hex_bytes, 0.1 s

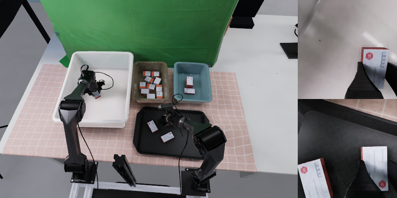R 117 1005 449, -8 92 38, 98 0 21, 36. L -340 1004 635, -8 99 11, 84 1 55, 36. Camera 1029, 1 86 51, 100 -1 0

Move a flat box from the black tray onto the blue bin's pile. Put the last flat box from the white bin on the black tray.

8048027EE7FA80780DCD48058147F081081B81ECBC
